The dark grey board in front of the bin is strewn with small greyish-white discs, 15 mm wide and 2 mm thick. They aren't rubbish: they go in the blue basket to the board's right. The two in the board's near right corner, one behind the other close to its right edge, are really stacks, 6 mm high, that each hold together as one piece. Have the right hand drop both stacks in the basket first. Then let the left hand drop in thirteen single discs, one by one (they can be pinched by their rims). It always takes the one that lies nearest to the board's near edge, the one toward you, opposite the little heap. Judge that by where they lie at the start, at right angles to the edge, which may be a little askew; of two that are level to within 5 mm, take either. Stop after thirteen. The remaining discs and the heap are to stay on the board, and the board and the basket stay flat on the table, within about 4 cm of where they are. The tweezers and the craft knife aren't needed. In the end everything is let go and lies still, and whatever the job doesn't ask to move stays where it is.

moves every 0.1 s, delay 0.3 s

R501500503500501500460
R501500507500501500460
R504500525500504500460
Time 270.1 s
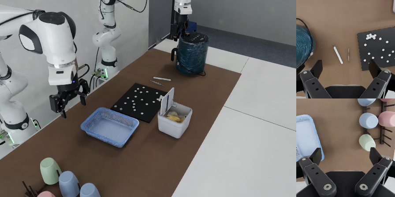C538 R434641413500600500440500420088e335590478 L550643583501600499440500420087e450593647

R507500543500507500467
R510500568500510500483
R508499586500513500491
R506498596500514500500
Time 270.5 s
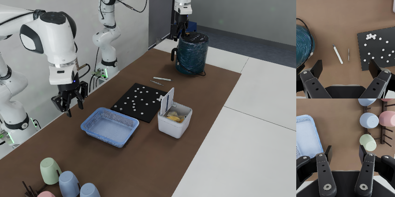C538 R435642415500600500439500421050e335590479 L550643583501600499440500420087e450593647

R503498599500515499500
R501505598500516499500
R501512596501516499500
R503530595501516499500
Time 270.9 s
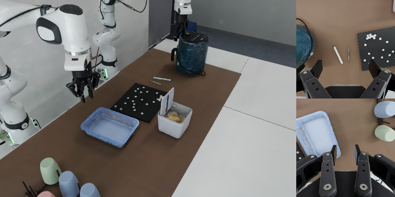C538 R442642442500600500429500430036e332589484 L550643583501600499440500420087e450593647

R506545594501516499500
R506562593501516499500
R506571593502516499500
R505576590502516499500
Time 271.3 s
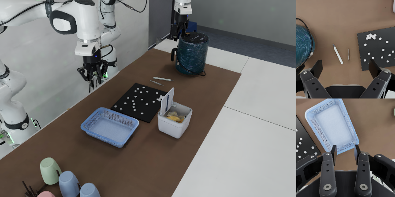C538 R446647471499600499419499441036e329589489 L550643583501600499440500420087e450593647

R506577587502516499500
R508577580502515499500
R509577574502514499500
R509577562502512500500
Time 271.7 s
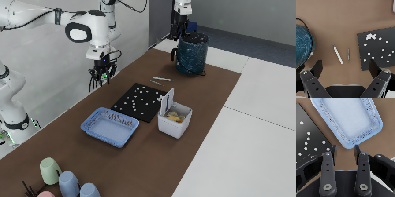C538 R448666495500600500412500452036e329589492 L550643583501600499440500420087e450593647

R509577552501510500500
R508577538500508500500
R507576528499506499500
R505571518499504499500
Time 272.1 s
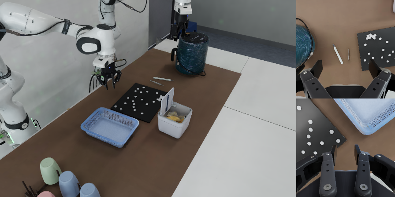C538 R451692520500600502407501465036e339591493 L550643583501600499440500420087e450593647

R503566511499503499500
R502549506
R502534502
R502517500
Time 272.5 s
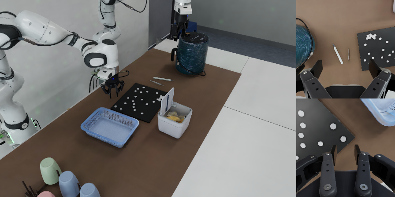C538 R452714527500600503405501469036e350594492 L550643583501600499440500420087e450593647

R502506499
R501500499497501498500
R501499499497501498500
hold
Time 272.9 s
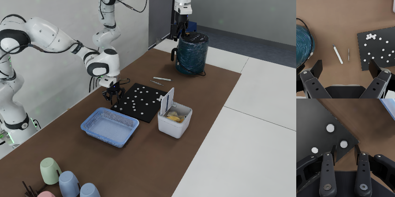C538 R452723528499600503405500469036e356597492 L550643583501600499440500420087e450593647

R501499499
R501499499
R500499499
R500499498
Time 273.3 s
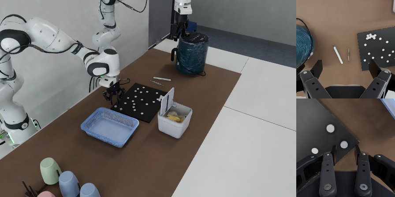C538 R453723528500600502405501470036e357597492 L550643583501600499440500420087e450593647

R499499498
R499499499
R499499499
R498498500
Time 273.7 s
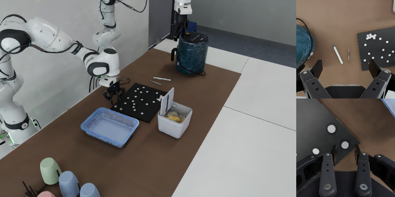C538 R453723528501600501405501470036e357597492 L550643583501600499440500420087e450593647

R498499500
R498499500
R499499500
hold
R500504501
R501509502
R501513502
R502517502
R503517502
R504516502
R504514502
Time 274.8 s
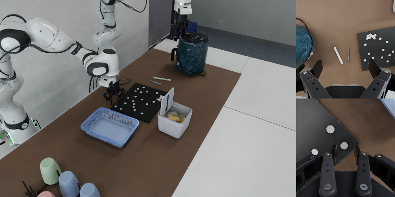C538 R452724528502600500405502470036e357597492 L550643583501600499440500420087e450593647

R505513503
R505512503
R505511503
R505512503
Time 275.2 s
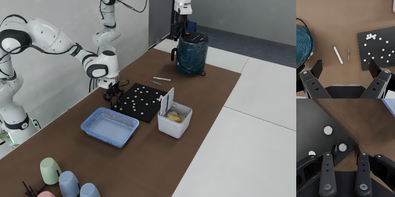C538 R452726528502600500405502470036e357597492 L550643583501600499440500420087e450593647

R505512503
R505512503
R505512503
R505512503
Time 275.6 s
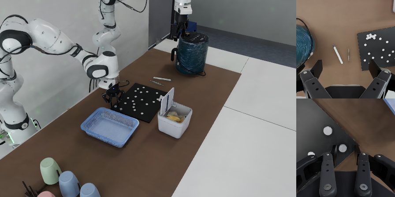C538 R452728528502600500405502470036e358598492 L550643583501600499440500420087e450593647

R505512503
R505512503
R505511503
R505510503
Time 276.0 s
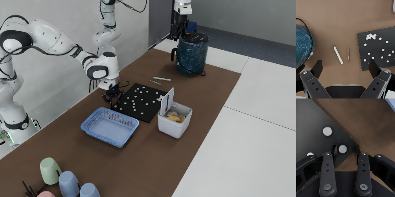C538 R452729528502600500405502470036e358598492 L550643583501600499440500420087e450593647

R505510503
R505509503
R505508502
R500500500500500500500
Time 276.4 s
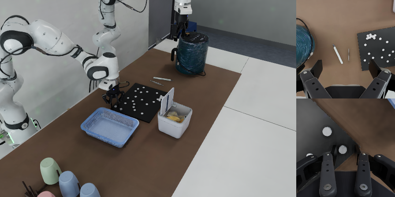C538 R452729528502600500405502470036e359598492 L550643583501600499440500420087e450593647

hold
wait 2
R500500500500500500464
R500500500500500500464
R500500500500500500465
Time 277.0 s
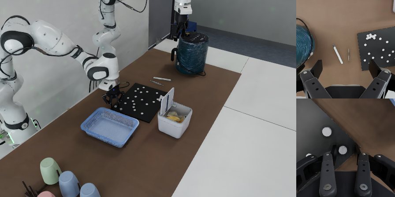C538 R452730528502600500405502470037e359598492 L550643583501600499440500420087e450593647

R499501500500500500483
R500501500500500500486
R500501500500500500486
R500501500500500500486
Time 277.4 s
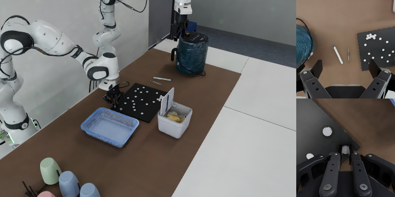C538 R452730528502600500405502470014e358598492 L550643583501600499440500420087e450593647

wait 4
R500497500
R500494500
R500476496
R500459493
R502443474
R503431458
R504439437
R504453423503499502490
R504472420503498503490
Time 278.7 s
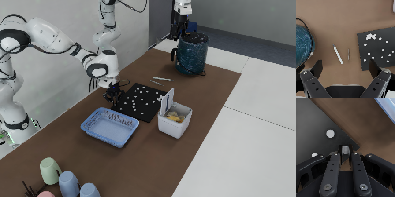C538 R453723525503600499404503471014e355597492 L550643583501600499440500420087e450593647

R503486422504498503490
R503495433504498503490
R503497443505498503490
R504508457505498503490
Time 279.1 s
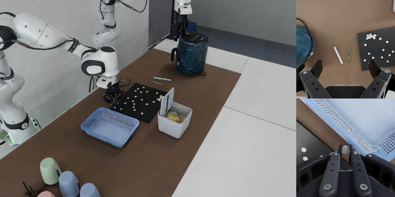C538 R457711497503600497404502472014e348593489 L550643583501600499440500420087e450593647

R505518466505498502490
R507527478505498502490
R509532485505497501490
R508526493505497501490
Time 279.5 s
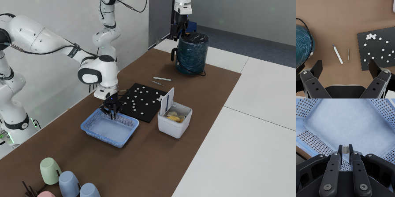C538 R456712481502600497404501472014e348593485 L550643583501600499440500420087e450593647

R507517497504497500490
R506506499503498500490
R506498500503498500490
R505494499502498500490
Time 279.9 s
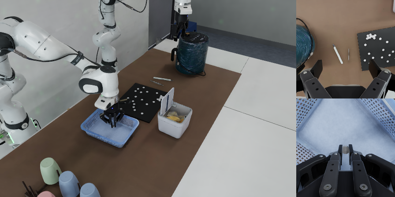C538 R457722475501600499404500472014e353596483 L550643583501600499440500420087e450593647

R505493499502498500490
R505493499502498500490
R505493499502498500490
R504494500502498500490
R502496501
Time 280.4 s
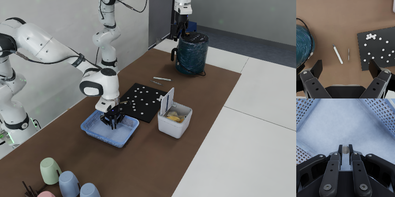C538 R457723475501600499404500472014e355597482 L550643583501600499440500420087e450593647

R499498503
R499499504
R499500504
R499501502
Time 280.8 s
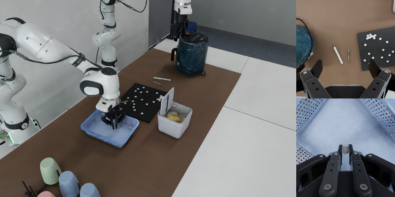C538 R459722474501600500405501470014e355597482 L550643583501600499440500420087e450593647

hold
hold
hold
R500498500500500500522
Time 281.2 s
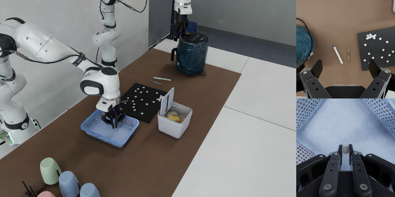C538 R458722475501600501405501470014e355596482 L550643583501600499440500420087e450593647

R500494500500500500522
R500481504500500500522
R501468507500500500512
R501461525
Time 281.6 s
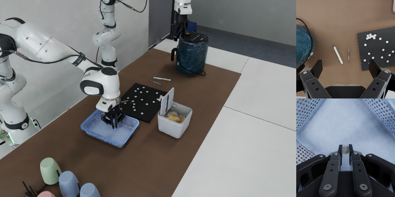C538 R458722475501600501405501470019e355596482 L550643583501600499440500420087e450593647

R501458541
R501468561
R501479574
R501489577
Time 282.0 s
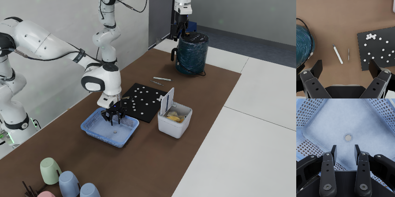C538 R460714480500600502405501469036e353596483 L550643583501600499440500420087e450593647

R501495574498502499500
R503504563498503499500
R505512553498503500500
R507530540497503500500
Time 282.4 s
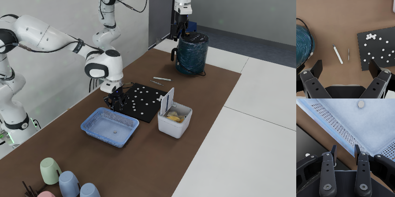C538 R460709500500600503405501468036e352595487 L550643583501600499440500420087e450593647

R509544531497502499500
R510552519497502498500
R510554513497502498500
R508542505497502498500
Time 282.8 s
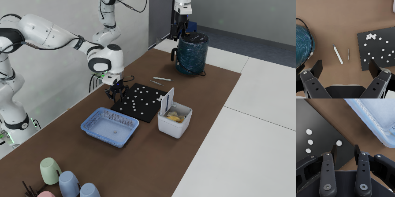C538 R459712518499600504405500468036e355596490 L550643583501600499440500420087e450593647

R507529501496502498500
R507515499496502497500
R507506498496502496500
R507502498496501496500
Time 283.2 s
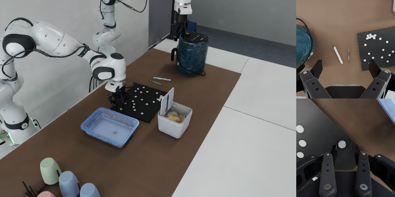C538 R460727523498600505405499469036e363601490 L550643583501600499440500420087e450593647

R507502498495501496500
R506502497495501497500
R506503498496501497500
R506503498496501497500
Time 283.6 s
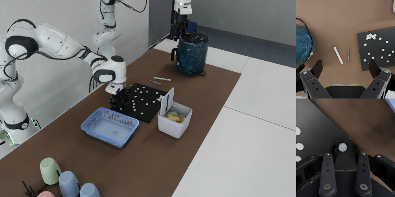C538 R460729523498600505405499469036e365602489 L550643583501600499440500420087e450593647

R506503498496502497500
R506503498496502497500
R506503498496501497500
R505503499497501497500
R503502500498501498500
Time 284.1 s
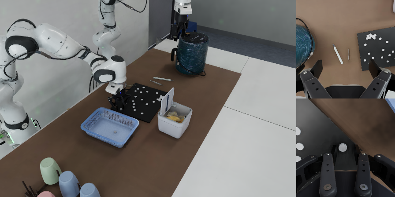C538 R461729523498600504405499469036e365602490 L550643583501600499440500420087e450593647

hold
hold
hold
hold
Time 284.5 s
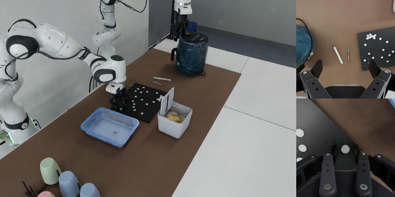C538 R462730523501600501405501470036e365602491 L550643583501600499440500420087e450593647

hold
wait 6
R499501499500500500464
R499501499500500500464
R499501499500500500466
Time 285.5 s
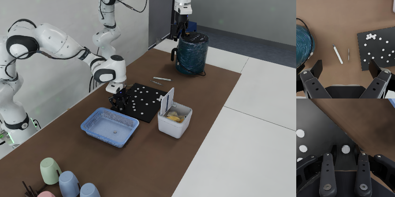C538 R462730522501600501405501470036e365602491 L550643583501600499440500420087e450593647

R497499499500500500483
R497499499500500500486
R497499499500500500486
R497499499500500500486
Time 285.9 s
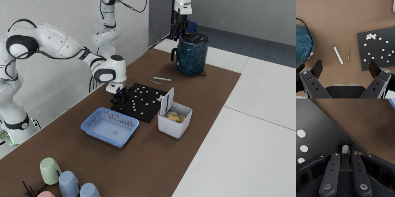C538 R462730522501600501405501470014e365602491 L550643583501600499440500420087e450593647

R497499499
R497499499
R497499499
R497499499
R497495499
R497492499
R497474495
R497457492
R496441474
R495429459
R493438444
R492453434502498502490
R491472434503498502490
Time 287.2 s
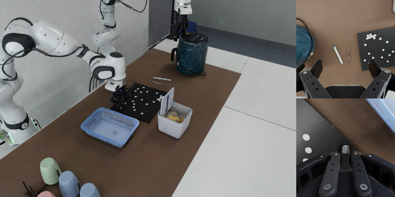C538 R463720516502600499404502471014e360599490 L550643583501600499440500420087e450593647

R491487438503498502490
R492501449504498502490
R493509458504498501490
R496518472504498500490
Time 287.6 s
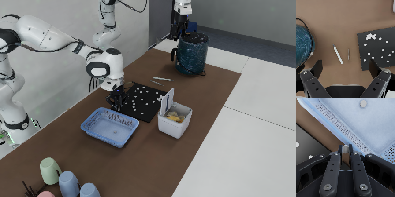C538 R462710493502600498404501472014e353595487 L550643583501600499440500420087e450593647

R499526481504498500490
R502526492504498500490
R504523498504498500490
R507512502503497500490
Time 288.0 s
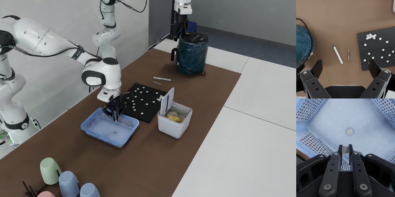C538 R459716479501600498404500472014e353595484 L550643583501600499440500420087e450593647

R507503503503497499490
R507496503502497499490
R507493503502498499490
R506493503502498499490
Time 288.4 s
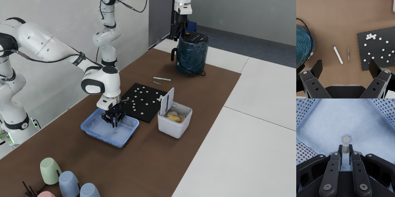C538 R458723478500600499404500472014e355597482 L550643583501600499440500420087e450593647

R506493503502498499490
R506493503
R505494503
R504495503
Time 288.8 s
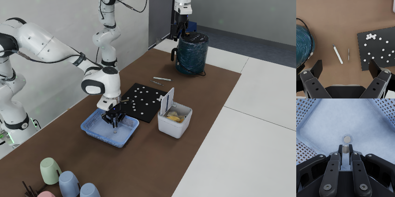C538 R459723478500600499404500471014e356597482 L550643583501600499440500420087e450593647

R501497502
R499498501
R498500501
R498500501
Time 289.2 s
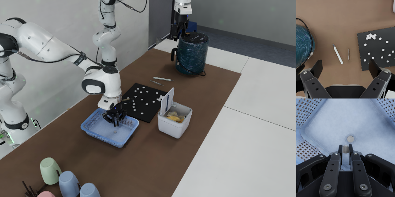C538 R460722478502600501405502470014e356597482 L550643583501600499440500420087e450593647

R498500501
hold
hold
hold
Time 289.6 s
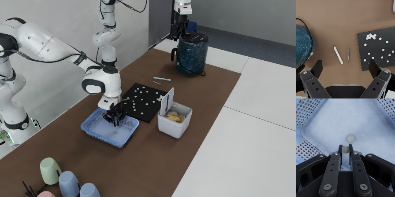C538 R460721478501600501405502470014e356597482 L550643583501600499440500420087e450593647

hold
R500499500500500500522 L497500499500501500460
R500499500500500500522 L494500497500501500460
R500493500500500500522 L477501491500505500460
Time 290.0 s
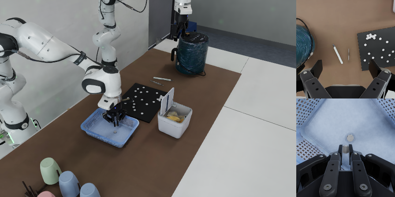C538 R460721479501600501405501470014e356597482 L550643583501600499440500420087e450593647

R500487500500500500512 L460501484500509500461
R500470500 L436510476500514500476
R499456500 L417517473500518500487
R497441498 L406535473500520499500
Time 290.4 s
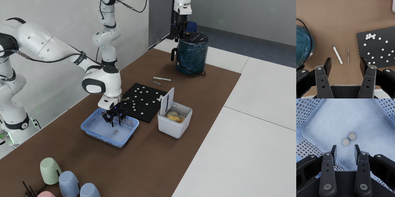C538 R460721479501600501405501470036e355597482 L548644581501600499439500421052e449593647

R494432496 L402550474500521499500
R484429485500500500540 L402566477499521499500
R475429476500500500540 L404575479499520499500
R464430463499500499540 L408580480499519499500
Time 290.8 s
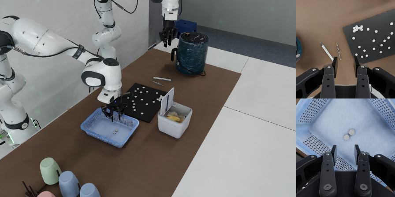C538 R460709479500600502404501470036e351595484 L528649570499600500427500432033e440591650

R455432453499500499537 L412580481498519500500
R449432449499500499524 L420578483498517500500
R446433447500500499511 L428576485498516500500
R446437448 L441574489498513500500
